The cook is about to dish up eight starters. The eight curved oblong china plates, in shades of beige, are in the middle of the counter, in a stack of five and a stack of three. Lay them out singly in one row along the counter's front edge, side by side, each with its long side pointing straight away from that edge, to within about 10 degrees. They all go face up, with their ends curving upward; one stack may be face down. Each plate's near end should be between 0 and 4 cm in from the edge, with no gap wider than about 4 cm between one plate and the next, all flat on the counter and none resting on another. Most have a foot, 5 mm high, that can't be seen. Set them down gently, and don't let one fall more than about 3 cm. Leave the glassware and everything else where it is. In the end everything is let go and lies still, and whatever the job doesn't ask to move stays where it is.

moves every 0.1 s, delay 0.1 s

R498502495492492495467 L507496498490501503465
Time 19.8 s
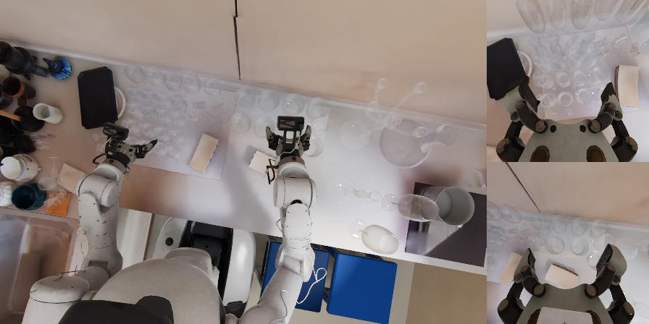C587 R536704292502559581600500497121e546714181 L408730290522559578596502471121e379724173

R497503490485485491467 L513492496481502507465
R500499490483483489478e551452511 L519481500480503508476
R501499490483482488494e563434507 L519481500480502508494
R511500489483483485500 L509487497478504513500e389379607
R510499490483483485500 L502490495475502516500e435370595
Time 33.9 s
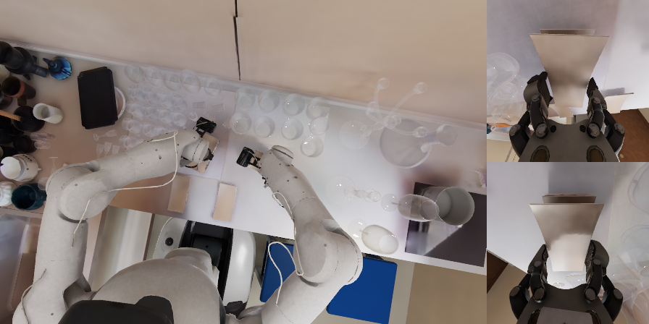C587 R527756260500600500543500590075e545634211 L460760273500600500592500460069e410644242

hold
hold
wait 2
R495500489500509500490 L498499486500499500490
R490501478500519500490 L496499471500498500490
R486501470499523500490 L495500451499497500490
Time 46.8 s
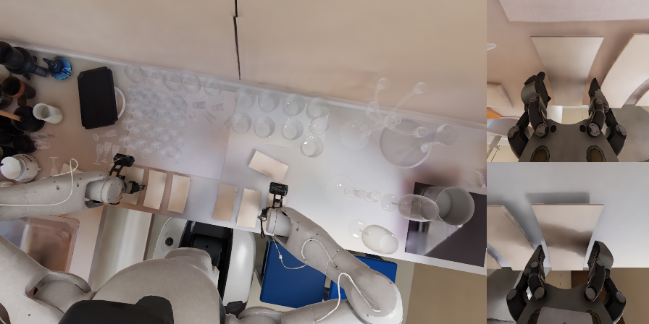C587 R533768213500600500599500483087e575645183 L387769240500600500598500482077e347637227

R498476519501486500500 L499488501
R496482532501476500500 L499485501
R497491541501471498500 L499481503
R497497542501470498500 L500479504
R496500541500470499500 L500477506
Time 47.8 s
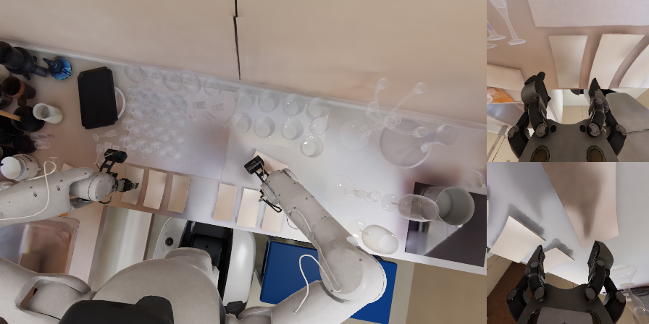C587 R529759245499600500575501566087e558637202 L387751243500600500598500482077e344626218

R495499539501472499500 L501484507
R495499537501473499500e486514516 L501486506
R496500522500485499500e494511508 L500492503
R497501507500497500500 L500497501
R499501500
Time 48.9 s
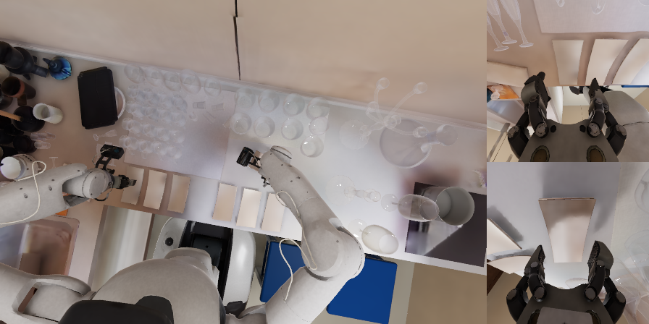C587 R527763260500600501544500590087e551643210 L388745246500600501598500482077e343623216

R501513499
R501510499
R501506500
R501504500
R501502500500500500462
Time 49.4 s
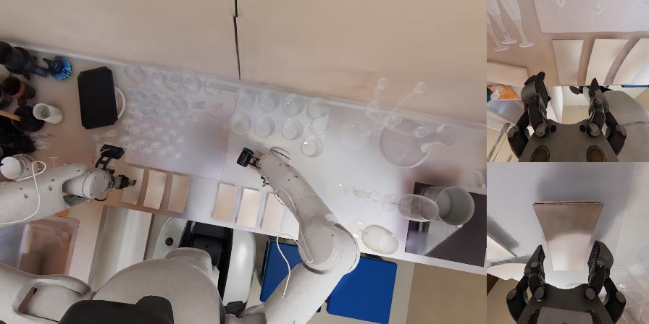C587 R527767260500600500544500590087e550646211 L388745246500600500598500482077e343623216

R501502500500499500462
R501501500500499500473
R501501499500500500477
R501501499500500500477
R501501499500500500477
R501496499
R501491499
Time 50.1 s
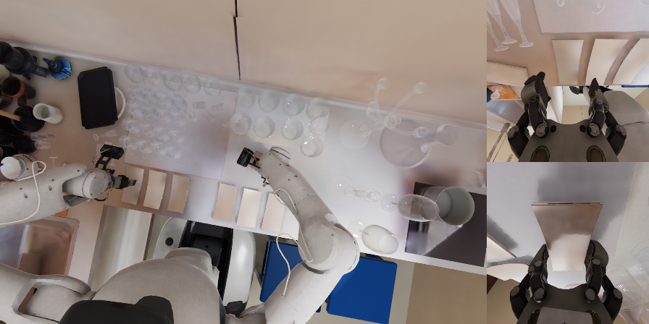C587 R527768260500600501543500590073e550646212 L388745246500600500598500482077e343623216

R501482501
R500475502
R500482502e508493493
R499492502e506500496
R498498501
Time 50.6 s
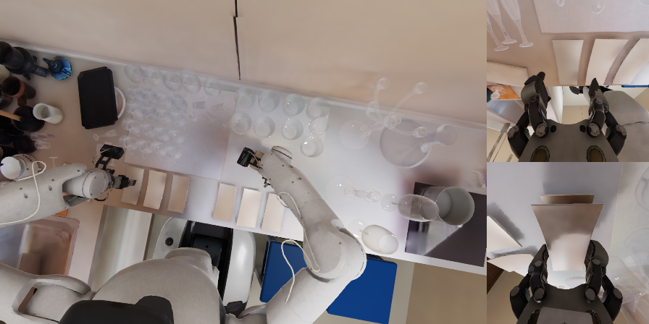C587 R527761260500600500543500590073e552642209 L388745246500600500598500482077e343623216

hold
hold
hold
hold
hold
hold
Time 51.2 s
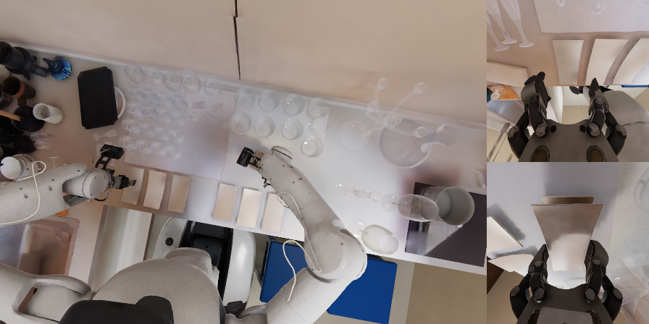C587 R527761260500600500543500590073e553642208 L388745246500600500598500482077e343623216

hold
R509500487500510500490
R516500474500519500490
R524501462499525500490
R526500458499528500490
R527500456499529500490
R526500457500529500490e535506456
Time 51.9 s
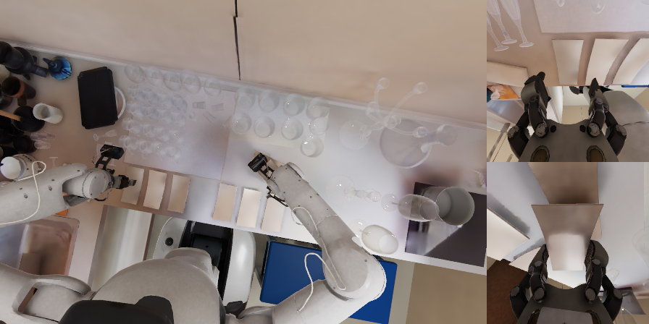C587 R536760246500600501574499567073e563641198 L388745246500600500598500482077e343623216

R525500457500530501490e535510451
R523500457500530502490
R524499457500530501490
R525499456500530501490
R523502458500529501490
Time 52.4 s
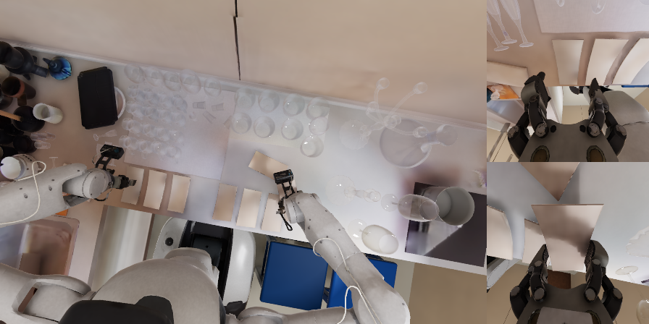C587 R549760225501600501598499521073e578644175 L388745246500600500598500482077e343623216

R522504460500528501490
R516512470500522501490e509534446
R509519479501516502490e504532463
R504519489500509502490
R502516494500503501490
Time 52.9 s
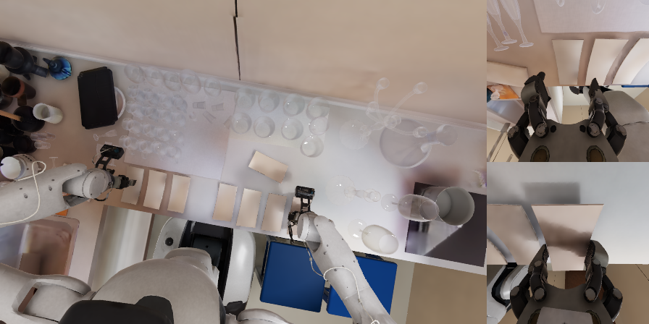C587 R558765210500600501599500484073e583655151 L388745246500600500598500482077e343623216

R502510499
R501506497
R501502499499500499514
R501501499499500499513
R501501499500500499511
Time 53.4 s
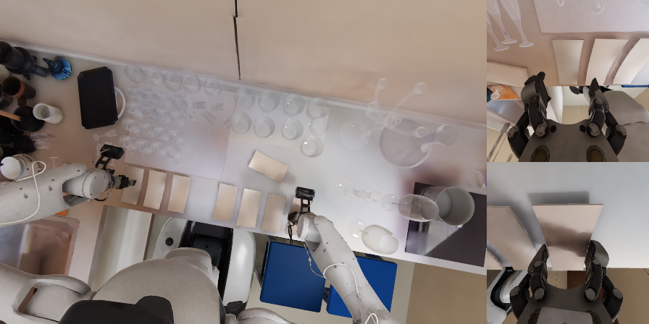C587 R558768209500600500599500483078e583655153 L388745246500600500598500482077e343623216

hold
hold
hold
hold
R499491501
R499481502500498500500
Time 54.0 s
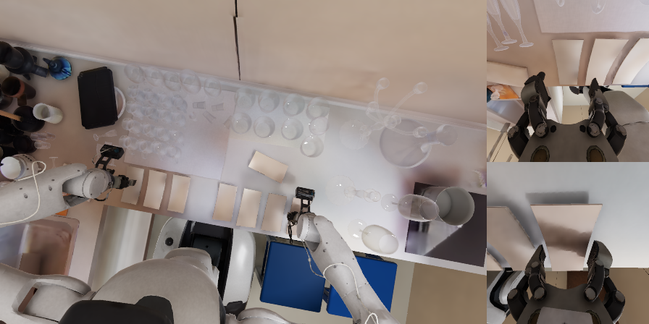C587 R558768209501600500599499483085e583654154 L388745246500600500598500482077e343623216

R490477518501489501500
R482478532501481501500
R480487538500474499500
R479498538500472499500
R478502538500472499500
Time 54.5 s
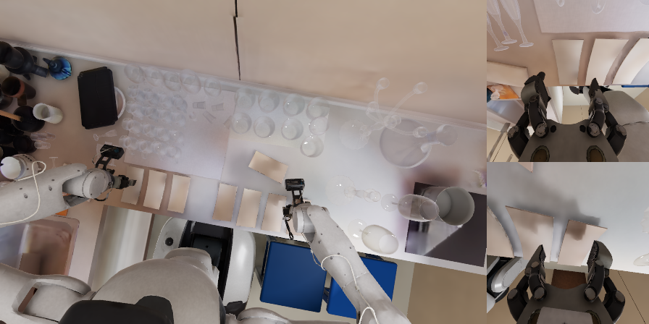C587 R551760220499600501599501511085e581647166 L388745246500600500598500482077e343623216

R477502538500472499500
R477502539500472499500e480499545
R477502539500472499500e479503541
R476502538500473499500
R476501539500473499500
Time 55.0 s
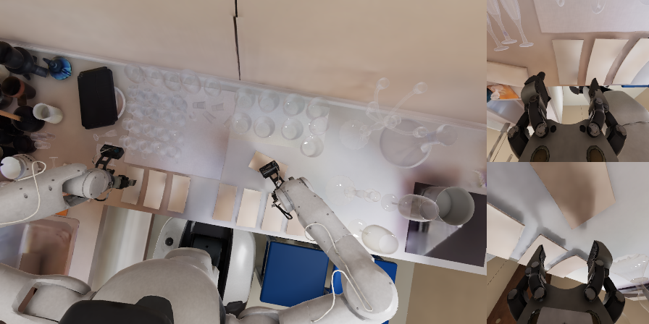C587 R540760239499600501582500557085e571644189 L388745246500600500598500482077e343623216

R477501540500473499500
R477501540500473499500
R479501535500477500500e478509525
R481500531501480500500e481511520
R489500517501489500500
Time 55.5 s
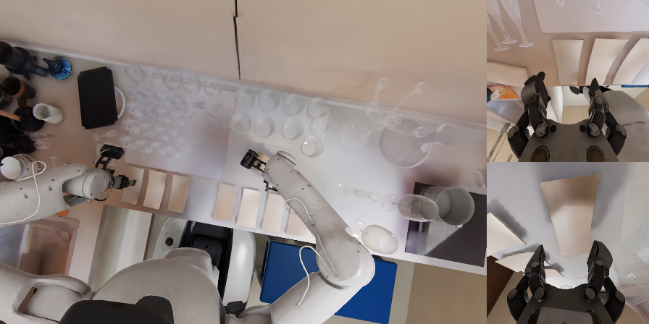C587 R529761257500600500549500587085e559646204 L388745246500600500598500482077e343623216

R495500506500497500500
hold
hold
hold
hold
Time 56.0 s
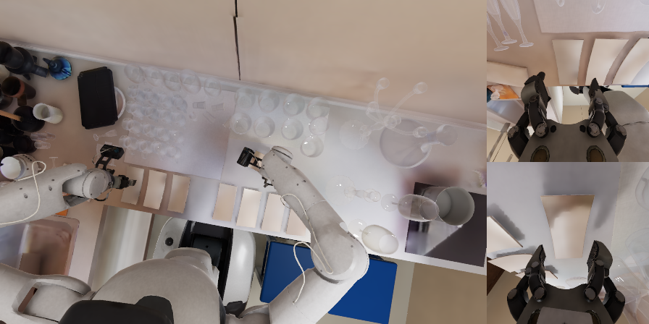C587 R527761260500600500544500590085e557648207 L388745246500600500598500482077e343623216

R499508501
R499517501500499500500
R499520500
R500518499
R501513499
R502509499
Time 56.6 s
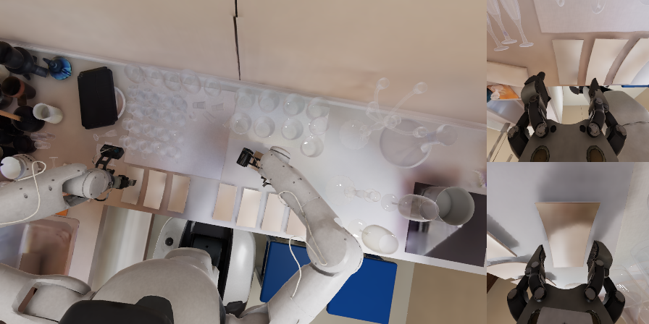C587 R526768260499600500543500590085e555652209 L388745246500600500598500482077e343623216

R502506500
R501504500
R501502500500499500494
R501501500500499500494
R501501500500500500489
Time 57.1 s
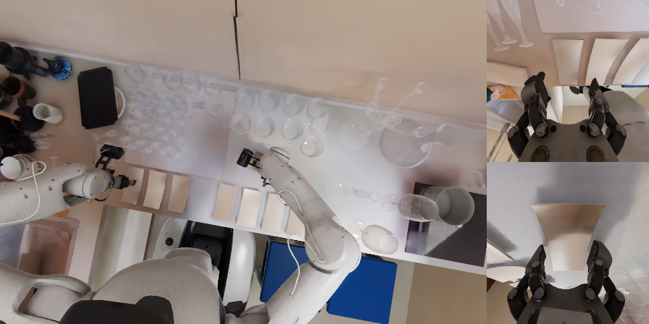C587 R527770260499600500542500591082e555653209 L388745246500600500598500482077e343623216

R501501500500500500489
R501501500501500499489
R502499500501500499489
R502499499500500500489
R502499499500501500494
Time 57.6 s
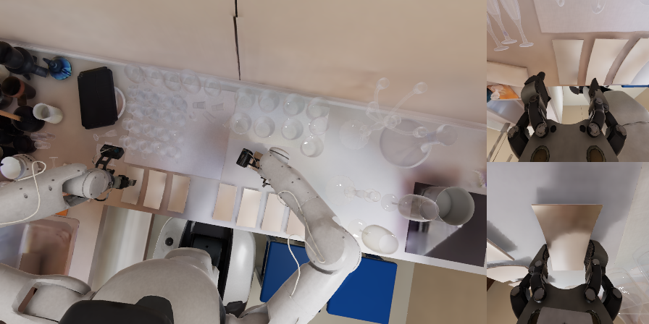C587 R526769260500600501542500591071e555653209 L388745246500600500598500482077e343623216

R502499500500501500494
R501494500500500500494
R501489500500500500504
R501481501
R501476501
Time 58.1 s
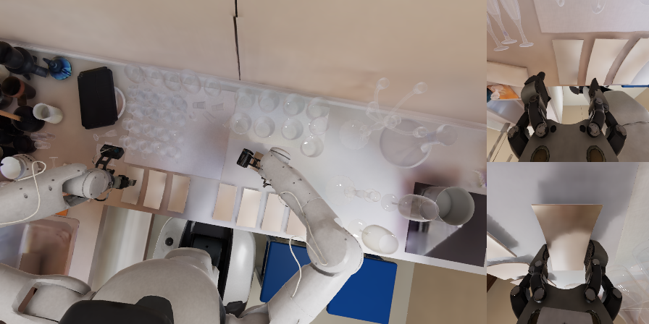C587 R527767259500600500543500590071e556651208 L388745246500600500598500482077e343623216

R500483502e507495493
R500492502e505501496
hold
hold
hold
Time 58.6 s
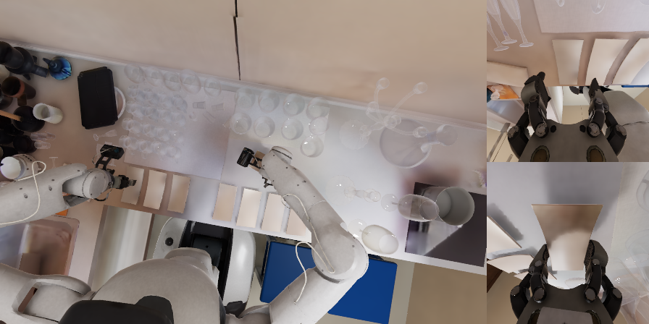C587 R527762260500600500543500590071e557649206 L388745246500600500598500482077e343623216

hold
R486497494500507500490
R473495488500514500490
R457491481500520500490
R450489477500524500490
R444489474500524501490
R444490474500525501490e493512507
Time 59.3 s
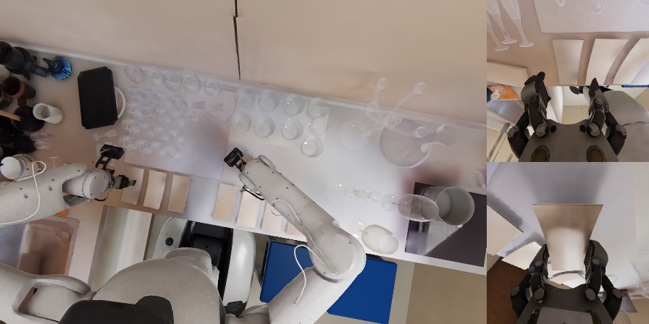C587 R510758252501600501571499570071e555649208 L388745246500600500598500482077e343623216

R444494473499526501490e491519510
R442497472499526502490
R443499473500525501490
R442500473500525501490
R442502472499525501490
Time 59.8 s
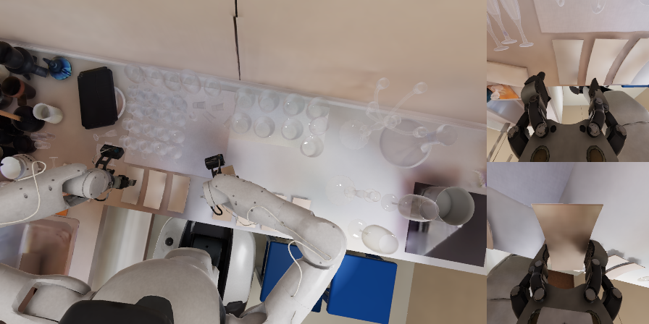C587 R484756239501600501596499527071e548656213 L388745246500600500598500482077e343623216

R443504472499525501490
R453510478501527497490e433466524
R455518479502529495490e437488520
R466527482501524495490e444501516
R477534485501518495490e452508512
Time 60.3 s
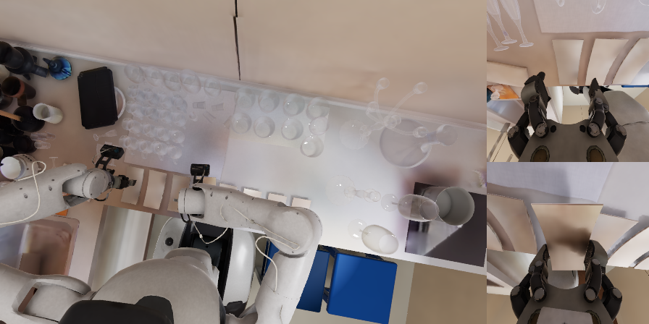C587 R462759230496600499600504495071e532654220 L388745246500600500598500482077e343623216

R490530491501509495490e465506507
R499520496
R501510501
R501506501e486488501
R501502501500500500514e483481501
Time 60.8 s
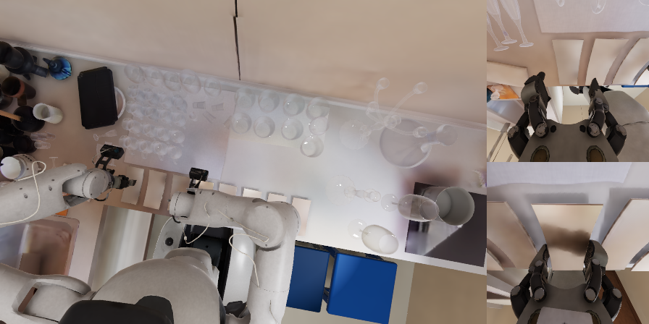C587 R458769226500600500598500482071e520656223 L388745246500600500598500482077e343623216

R503500503501499499514
R503500502501499499511
R502501500e494495500
Re495495500
hold
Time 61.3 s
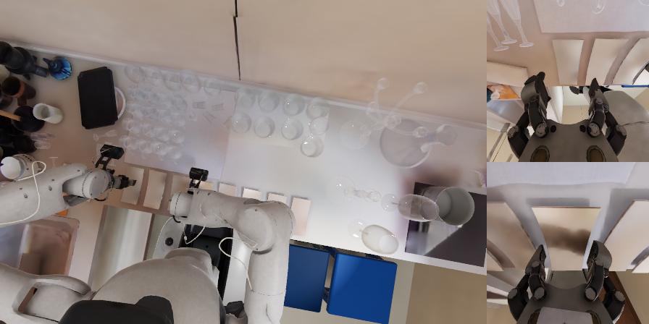C587 R458769227500600500599500483083e515651223 L388745246500600500598500482077e343623216

hold
hold
R500492500
R500483501
R500471505e495467494
R500464508e494459491
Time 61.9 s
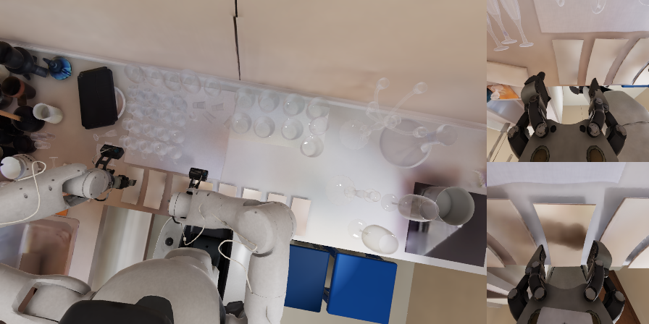C587 R458765226500600499599500483083e515647223 L388745246500600500598500482077e343623216

R503462514
R502463515
R501468515e496467488
R501472515e490467487
R503484511
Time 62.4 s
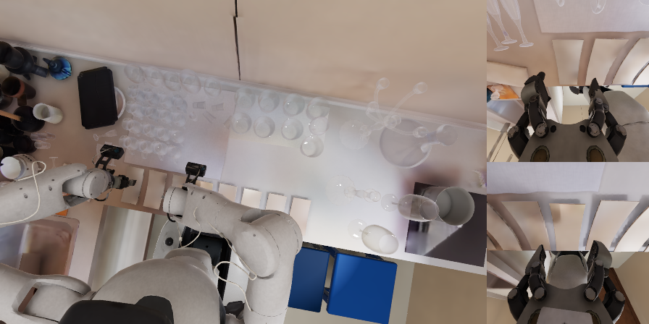C587 R459748231500600499599500483083e515631218 L388745246500600500598500482077e343623216

R501494507
hold
hold
hold
hold
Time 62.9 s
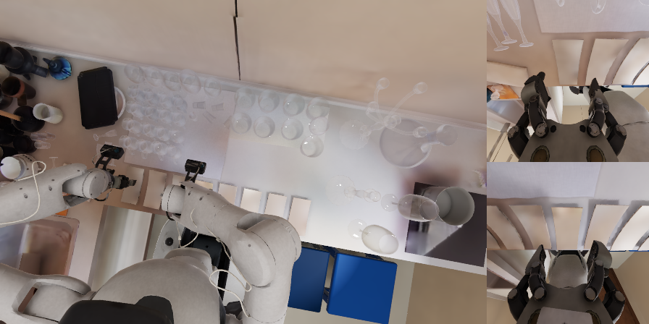C587 R459746233500600500599500483083e513627216 L388745246500600500598500482077e343623216

hold
hold
hold
hold
hold
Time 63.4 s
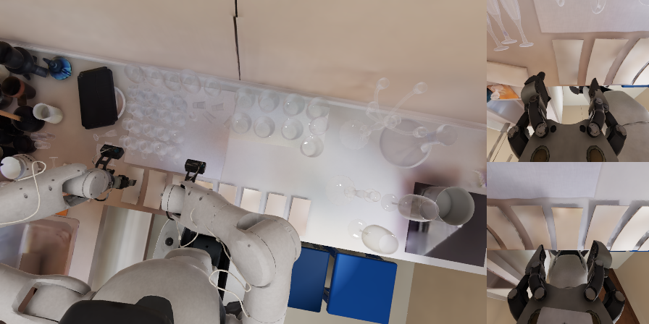C587 R459746233500600500599500483083e513627216 L388745246500600500598500482077e343623216

hold
hold
hold
hold
hold
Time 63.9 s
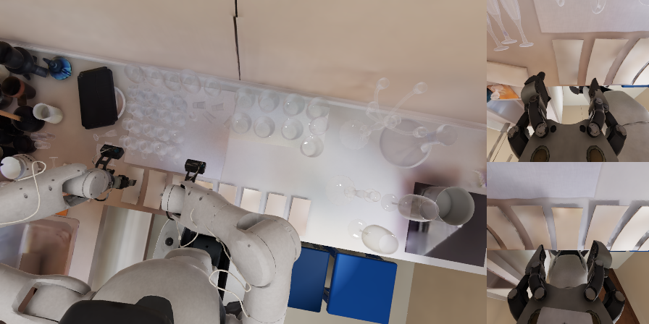C587 R459745233500600500599500483083e513627216 L388745246500600500598500482077e343623216

done
